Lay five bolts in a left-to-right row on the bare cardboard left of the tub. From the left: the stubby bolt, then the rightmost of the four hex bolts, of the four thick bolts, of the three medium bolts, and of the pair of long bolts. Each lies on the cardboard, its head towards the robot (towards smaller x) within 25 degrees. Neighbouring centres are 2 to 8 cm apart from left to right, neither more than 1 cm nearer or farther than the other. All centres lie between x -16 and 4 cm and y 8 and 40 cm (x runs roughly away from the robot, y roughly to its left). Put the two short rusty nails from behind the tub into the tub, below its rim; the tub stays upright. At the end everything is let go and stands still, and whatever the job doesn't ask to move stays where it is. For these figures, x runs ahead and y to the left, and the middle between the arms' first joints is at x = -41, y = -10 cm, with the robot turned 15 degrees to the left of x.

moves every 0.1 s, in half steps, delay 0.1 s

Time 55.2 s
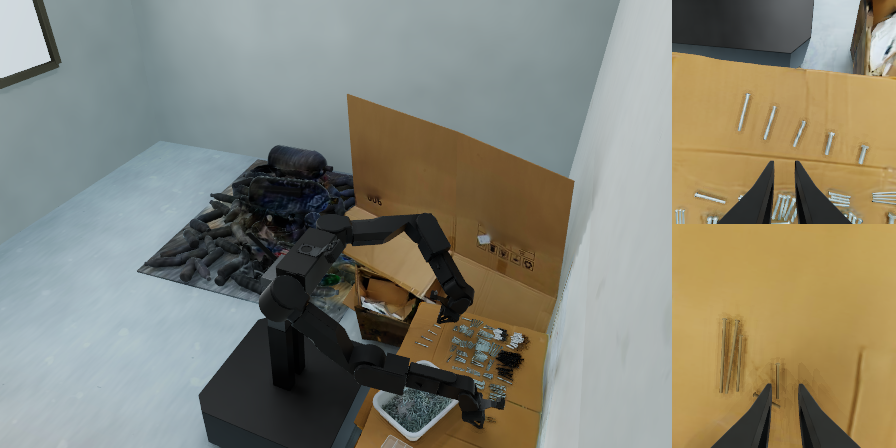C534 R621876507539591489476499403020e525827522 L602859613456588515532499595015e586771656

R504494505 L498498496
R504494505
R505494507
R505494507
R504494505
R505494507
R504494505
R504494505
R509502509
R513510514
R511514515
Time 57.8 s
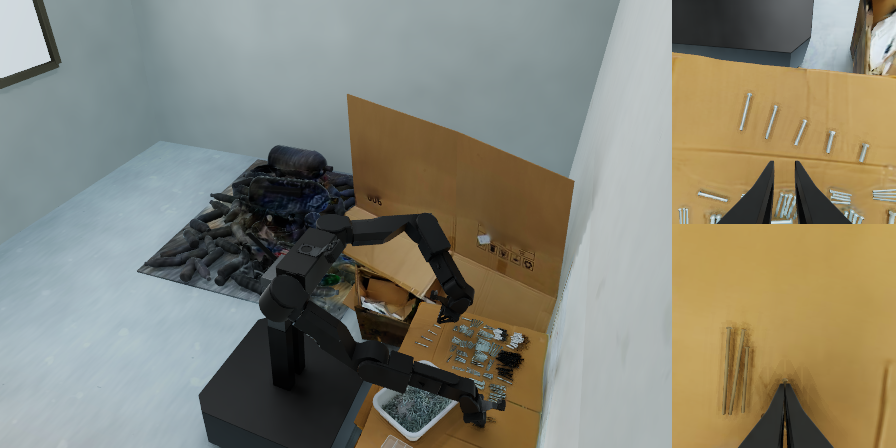C534 R624880509541591490476500403001e528823523 L602858612456588515532500595015e586770655

R493510499
R493510499
R497502499
R501494497
R501494497
R498500496
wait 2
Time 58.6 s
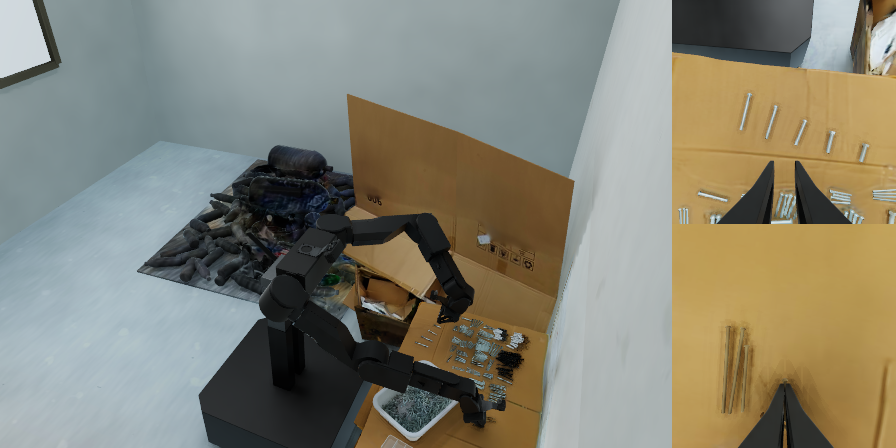C534 R624880509540591490476500403001e528823523 L602858612456588515532500595015e586770655

hold
hold
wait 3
R502494499
R505490498499500498500
R514480496
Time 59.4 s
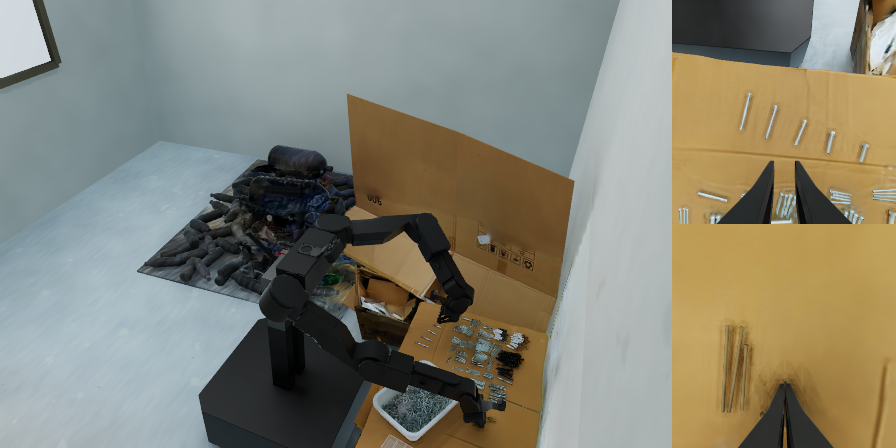C534 R624880509539591490476500403001e528822523 L602858612456588515532500595015e586770655

R517472495499500494500
R522460495499500492500
R524458496499500492500
R515428500499500492500
R504400505
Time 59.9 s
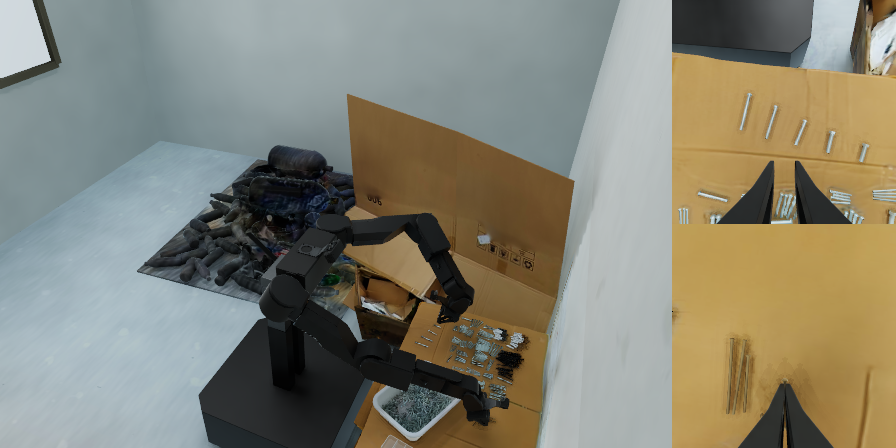C534 R626874508540591489476499403001e528821522 L602858612456588515532500595015e586770655

R486384522497498488500
R449402533
R419440549499500494500e435590500
R403464558497500493500e426588502
R395490564495498493500
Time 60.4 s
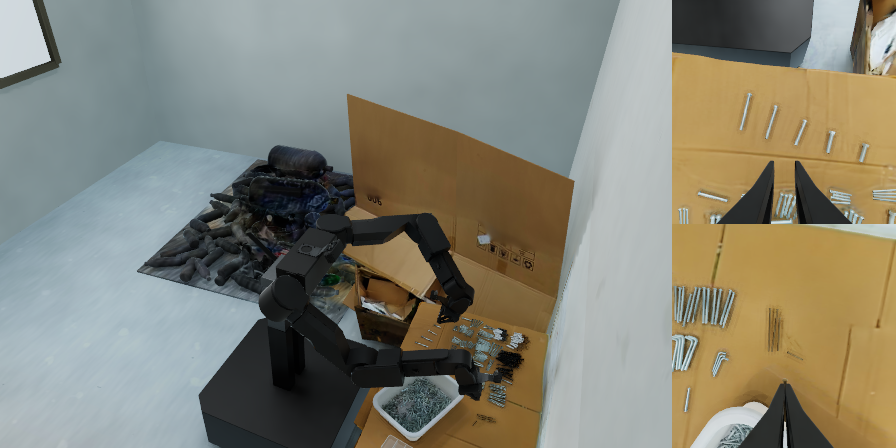C534 R615853518539592491476501403001e521832522 L602858612456588515532500595015e586770655

R394508571498498495500
R407540552494494496500
R417568521482492499500e433518447
R444586538e449532490
R460590529497492503500
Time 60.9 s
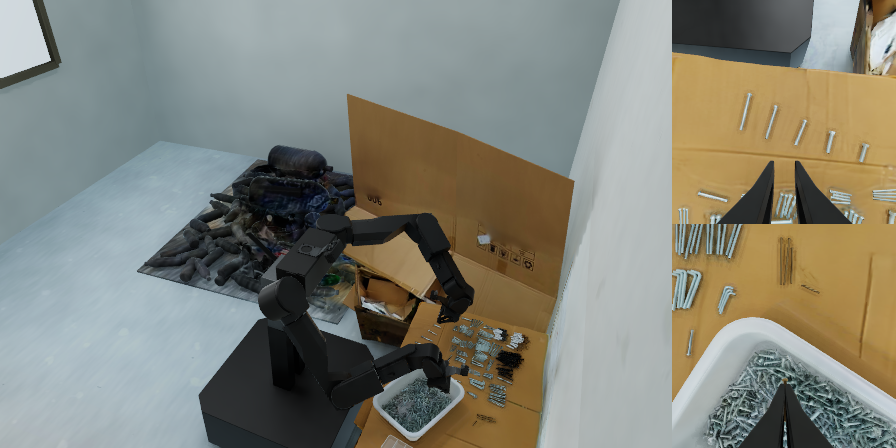C534 R594862529541591490475501403001e505839510 L602858612456588515532500595015e586770655

R476564506
R480548500
R483532497
R486522498e490502491
R489516496e493498490
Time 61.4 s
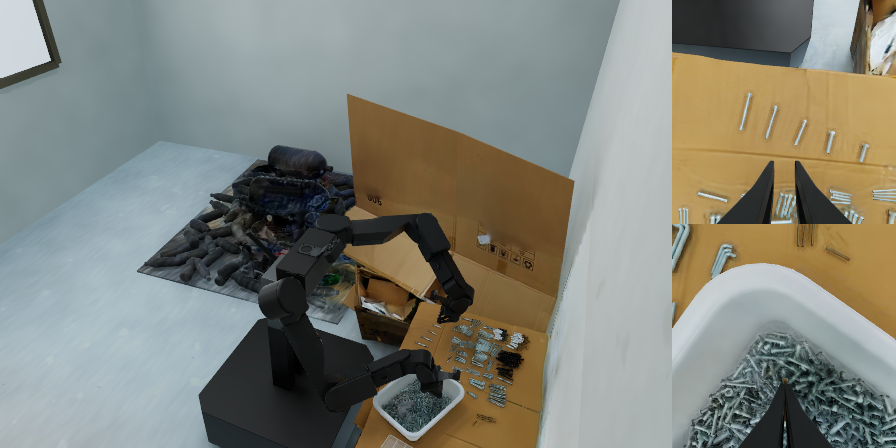C534 R591872533541591491477501403001e500844511 L602858612456588515532500595015e586770655

R490510493
R493506494
R494506496
R494506496
R494506496
R497504497
hold
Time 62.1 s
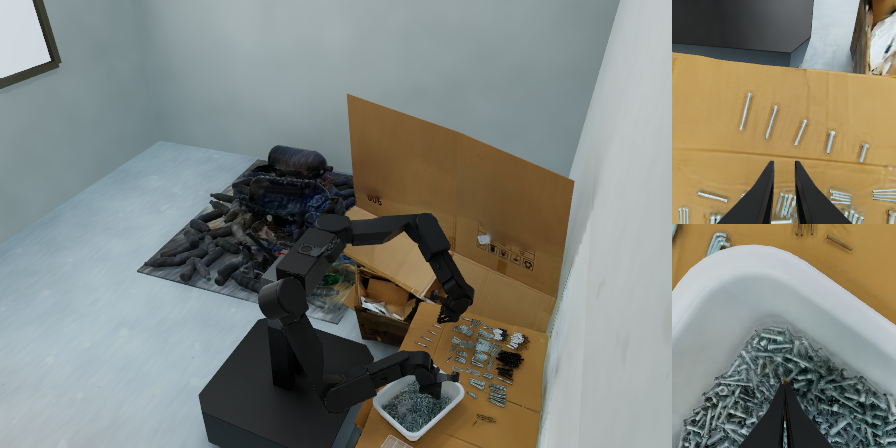C534 R590873532540591491477500403001e500843510 L602858612456588515532500595015e586770655

hold
hold
R498500501500500500538
R498500501500500500538
R502476499500502500526
R504452498500502500506
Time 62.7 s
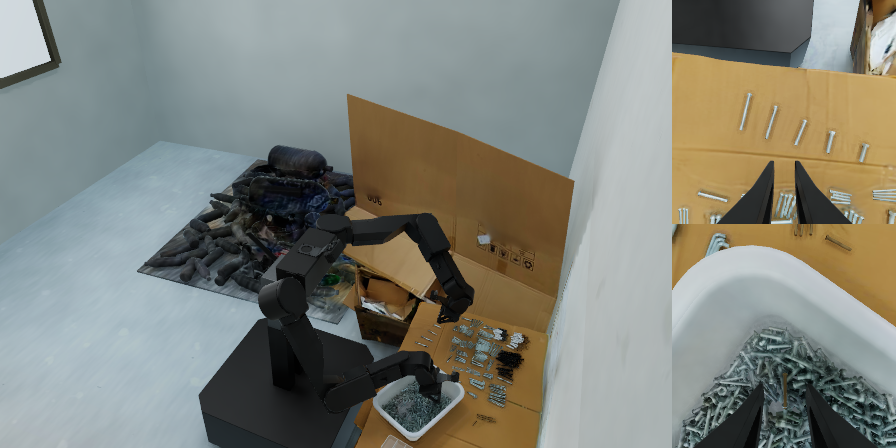C534 R590873532539592491476500403035e501842510 L602858612456588515532500595015e586770655

R526414489499510498500e543446474
R548380475498518495500e568420470
R580388454495522493500
R593430444499528498500
R597490442503532507500
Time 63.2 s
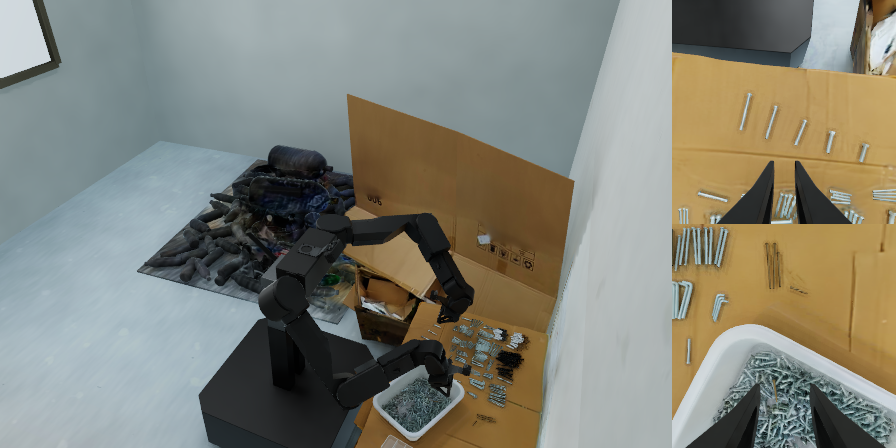C534 R598855525536592484462499407038e512830507 L602858612456588515532500595016e586770655

R599514443505532507500e583428544
R576550449506528508500e569444546
R552576449500524509500
R522592480504514509500
R504586498504508509500
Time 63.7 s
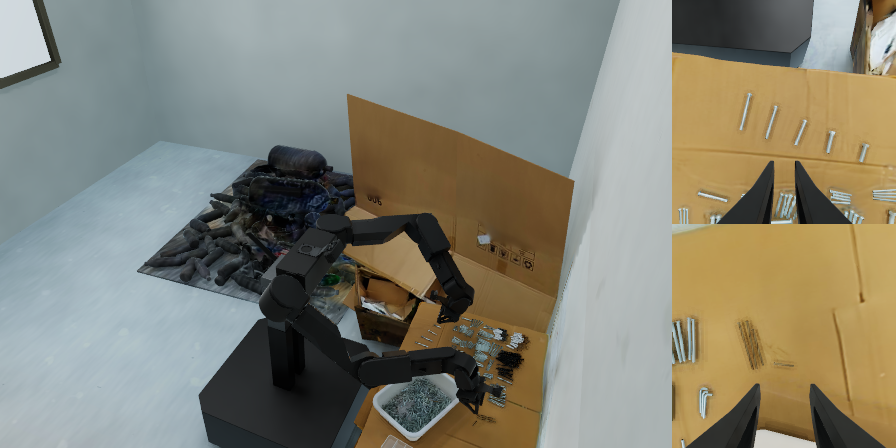C534 R618863512532592478444500417038e527817516 L602858612456588515532500595016e586770655

R501558502504504505500
R499542507504502505500
R502520510
R502506514
R506498515
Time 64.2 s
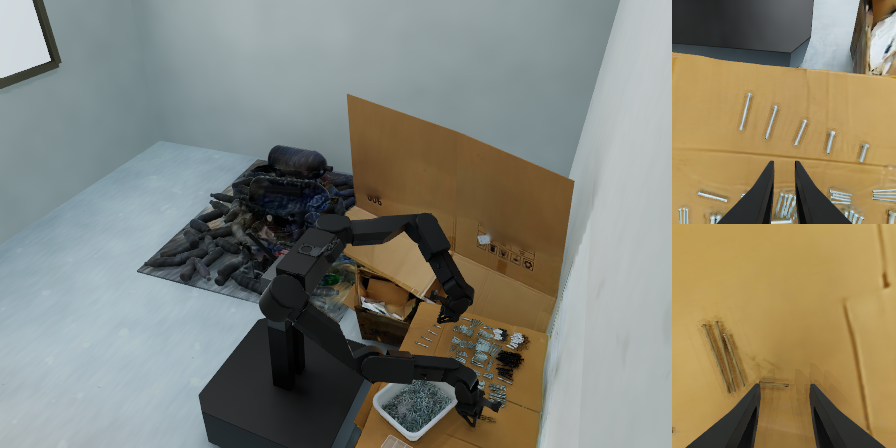C534 R618875510528594478441498419038e530818521 L602858612456588515532500595016e586770655

R506498515
R505498515
R506496515
R506496515
R506496515
R506496515
R506496515
R506496515
R506496515
R506496515
R506498513
R503498507
hold
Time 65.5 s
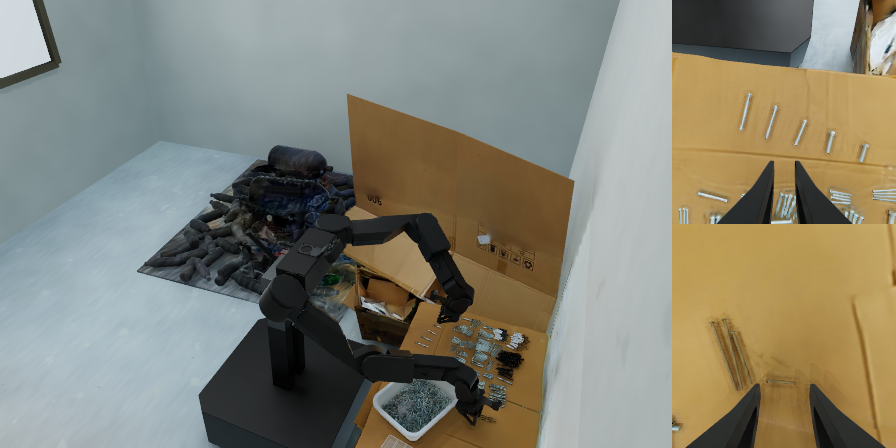C534 R618875511528594479442499419038e530818521 L602858612456588515532500595016e586770655

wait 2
R504504500
R508510499
R506514499
R504510498
R499512498
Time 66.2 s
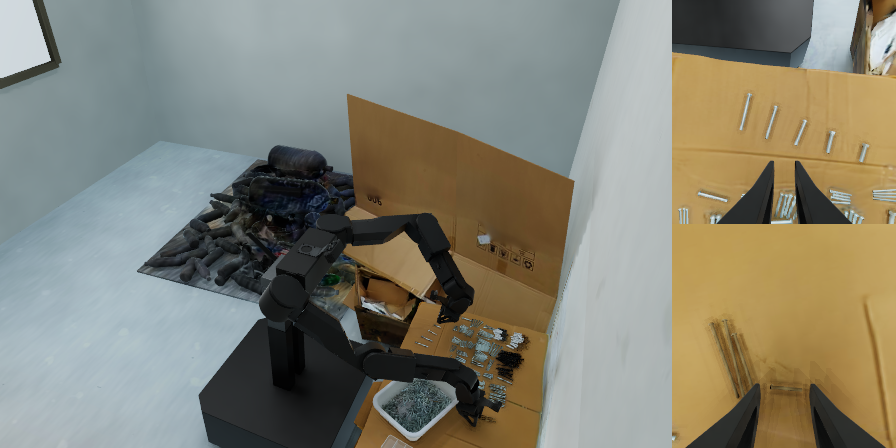C534 R619878512528594479442500419038e531817523 L602858612456588515532500595016e586770655

R497514499
R497516503
R493518505
R492518508
R493516505
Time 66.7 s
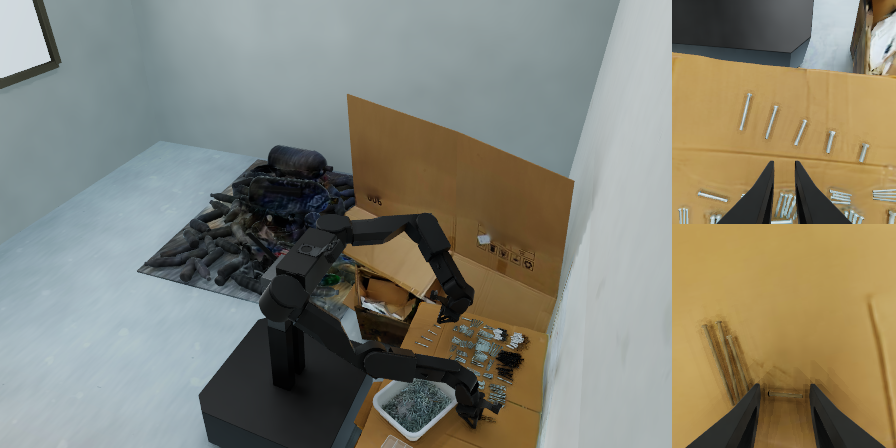C534 R619880512529593479442500419038e532817524 L602858612456588515532500595016e586770655

R493518505501500502495
R492518506501500502495
R492516506502500504491
R492514506501500502491
R492514506501500502491
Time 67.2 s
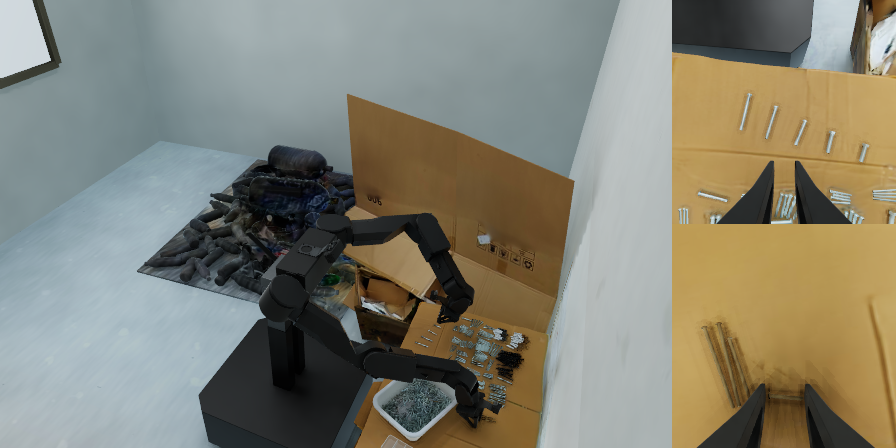C534 R620880512529593478442499419028e532817524 L602858612456588515532500595016e586770655

R493514505501498502491
R493514505501498502495
R492514506501500502495
R497504503501500502495
R501496502501500502505
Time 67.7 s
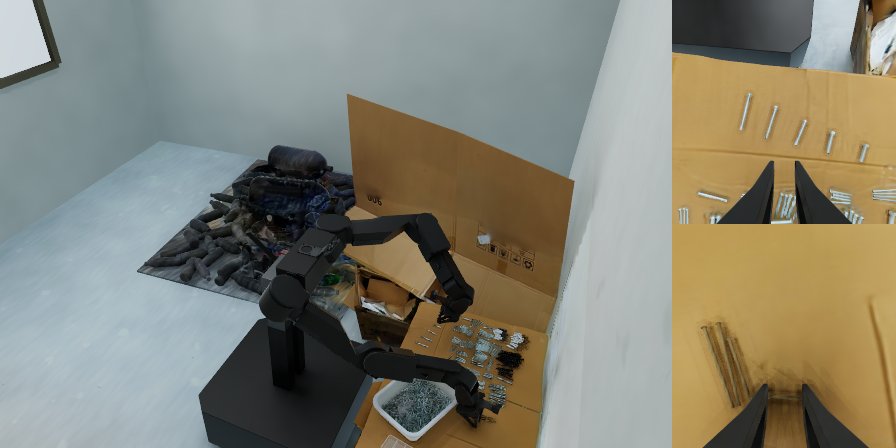C534 R620880512529593478442499419026e532817524 L602858612456588515532500595016e586770655

R502496504
R500502504
hold
hold
hold
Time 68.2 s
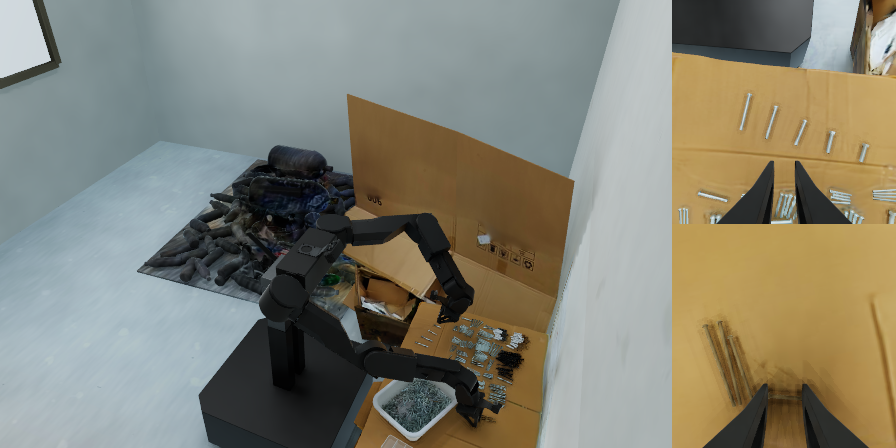C534 R619880512529593479442499419026e532816525 L602858612456588515532500595016e586770655

R501496502
R504492500
R512482497501498497500
R517472495499500494500
R522458490497500493500
R528450490496500491500
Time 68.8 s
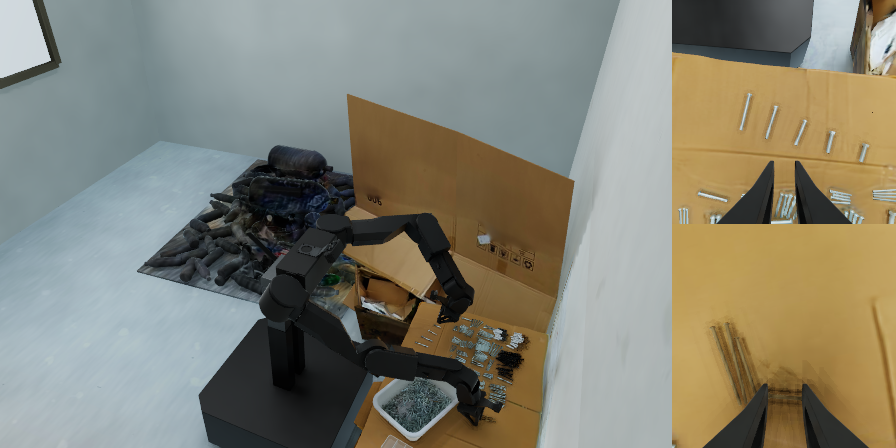C534 R621878512529594479442500419026e532815524 L602858612456588515532500595016e586770655

R519424494497500493500
R503406503
R483390512495494489500
R454390509493496490500
R419436529492494492500
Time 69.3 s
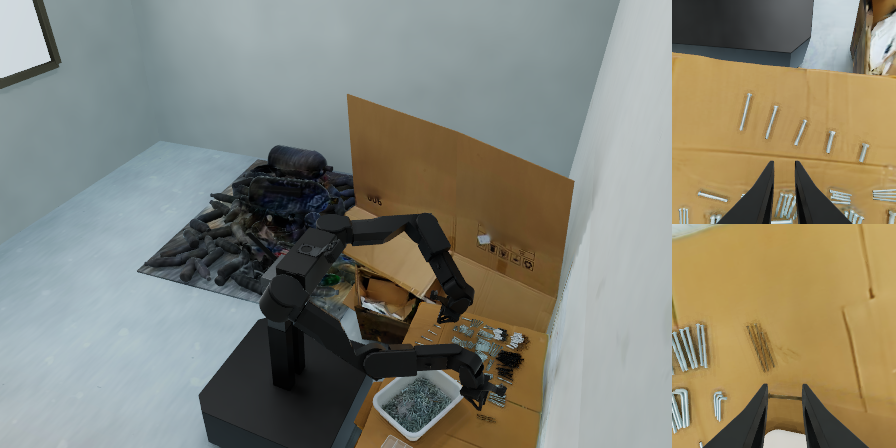C534 R619858514530593479439502420026e530814519 L602858612456588515532500595016e586770655

R401468553492492492500
R391504565495488493500e435538441
R389522560496490495500e447496429
R407550541492490497500
R429572533490488498500
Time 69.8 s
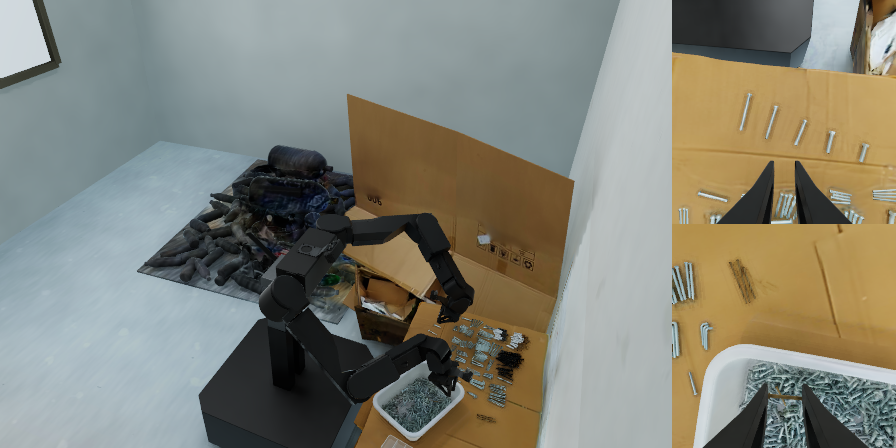C534 R595855523532592477439501421026e517822505 L602858612456588515532500595016e586770655

R448590532
R461594526502496504500e472544510
R480562513e486520504
R486536502
R490520498
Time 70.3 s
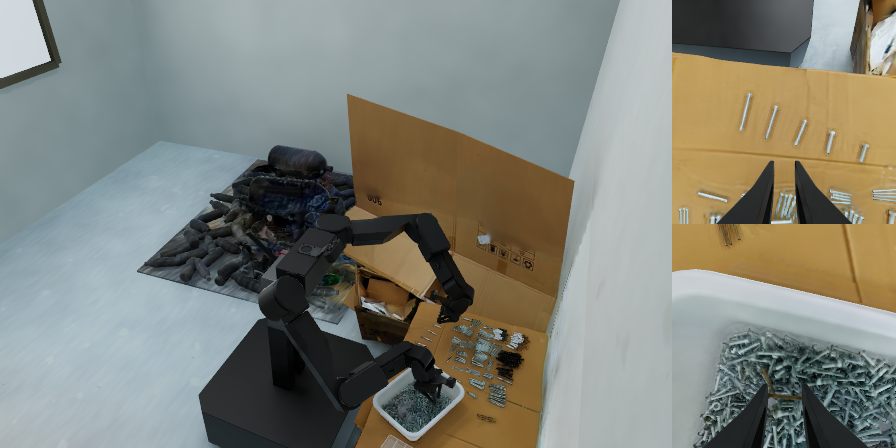C534 R587871529535591476442501419026e510829504 L602858612456588515532500595016e586770655

R487522499
R490516498
R493512499
R491510500
R491510500
R491510500
R491510500
R491510500
R491510500
R493510499
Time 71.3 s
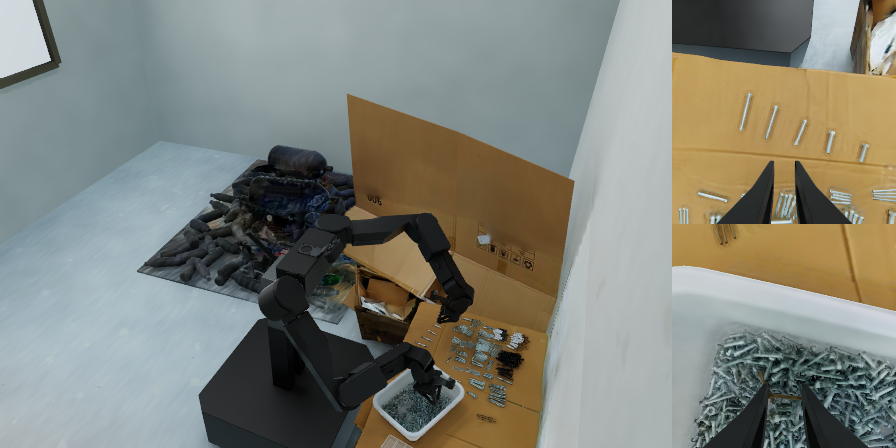C534 R587873528534591476442500419026e510830505 L602858612456588515532500595016e586770655

R496504502
hold
hold
hold
R499498498500500500514
R500498500500500500509
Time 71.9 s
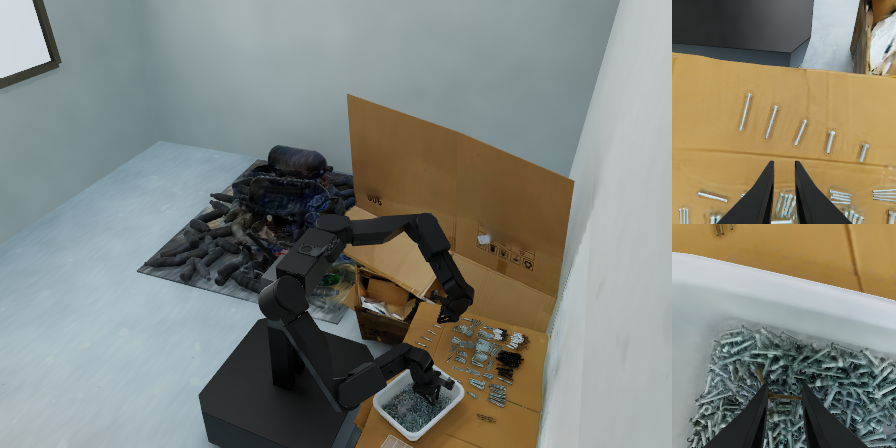C534 R586874529534591476442500419028e510830505 L602858612456588515532500595016e586770655

R500472500
R500446500
R500406496496496495500e530416458
R499378487494496492500e535388445
R494388485491494491500
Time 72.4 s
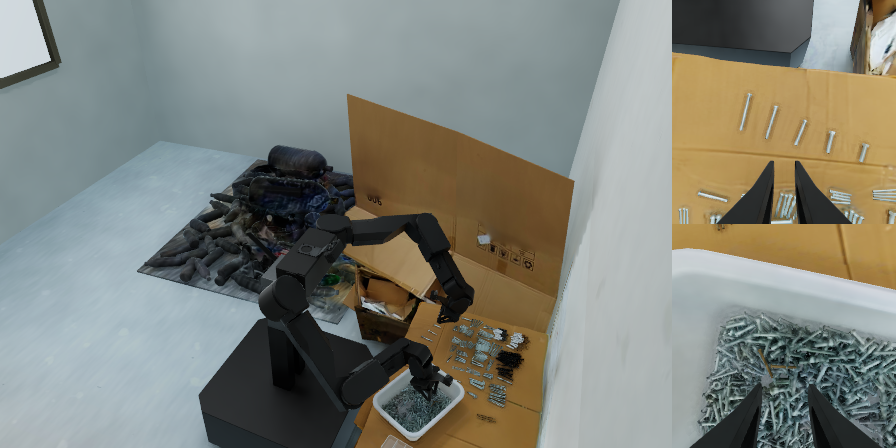C534 R583866530530593478440500420035e512824501 L602858612456588515532500595016e586770655

R485418496495494493500
R486462502497494497500
R495484498497496497500e504474489
R503486497e507480495
R505482496
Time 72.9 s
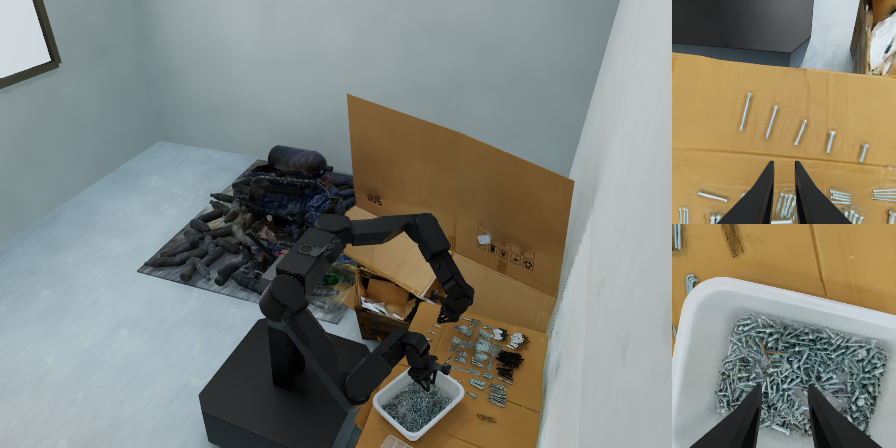C534 R580854529532592478441501419035e515811495 L602858612456588515532500595016e586770655

R506484493
R505486496
R504486494
R505486496
R504486494
R504486494
R504486494
R505486496
R505486496
R504488494
R503490497
R503490497
R503490497
R503490497
R503490497
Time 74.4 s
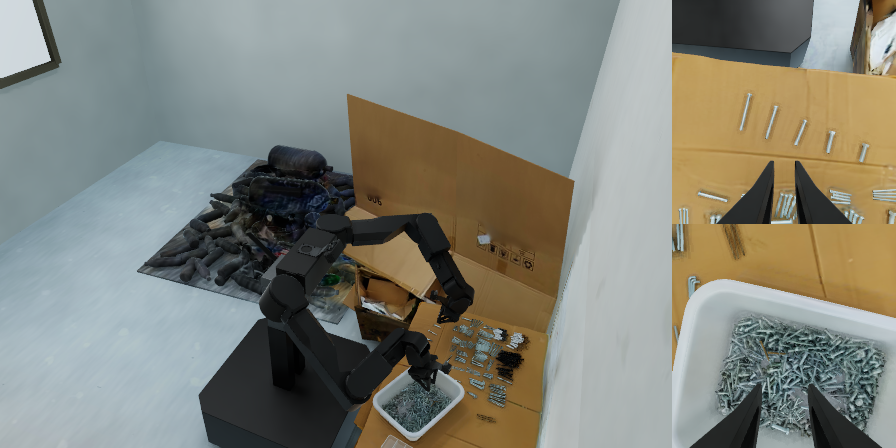C534 R581853529533592477442501419035e515810495 L602858612456588515532500595016e586770655

R503492497
R501496497
hold
hold
hold
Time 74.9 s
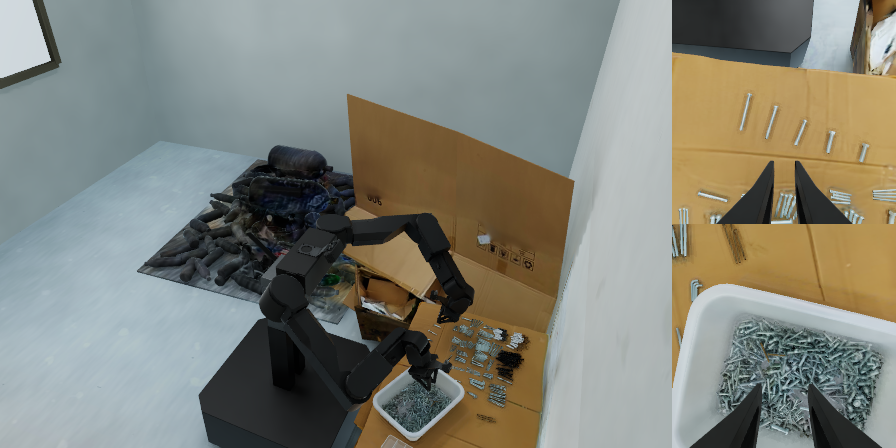C534 R581852528533591477442500419035e515809495 L602858612456588515532500595016e586770655

hold
hold
hold
hold
hold
